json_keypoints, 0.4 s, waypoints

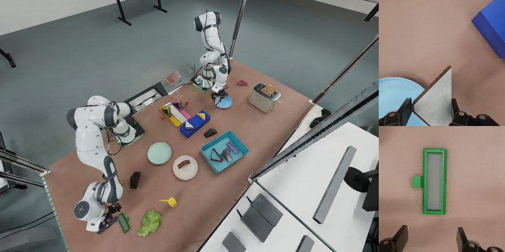R 497 -891 75, 0 0 -100, -5 -100 0, 65. L 318 321 127, 2 2 -100, -61 -79 -3, 52. Camera 871 -572 1204, -40 38 -83, 68 73 0
{"right": {"points": [497.2, -891.3, 194.9, 499.1, -848.8, 75.0, 494.7, -933.4, 74.8]}, "left": {"points": [315.6, 317.7, 246.6, 295.7, 292.3, 125.6, 339.6, 348.8, 127.8]}}

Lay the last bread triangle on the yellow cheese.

{"right": {"points": [497.6, -891.4, 195.1, 499.0, -848.9, 75.1, 494.6, -933.5, 75.0]}, "left": {"points": [325.1, 252.2, 246.2, 326.5, 216.5, 126.2, 323.4, 287.3, 126.1]}}
